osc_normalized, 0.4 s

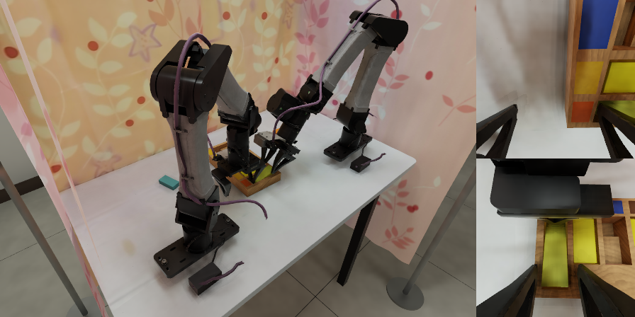R 88 -12 52, 4 60 -80, 100 -7 0, 43. L 94 103 34, -2 -1 -100, -7 -100 1, 90. Camera -397 533 608, 61 -53 -59, -66 -75 0

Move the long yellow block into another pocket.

[0.003, -0.001, -0.001, 0.000, 0.000, 0.000, 0.04, 0.003, -0.006, 0.006, -0.007, -0.005, 0.002, -1.00]
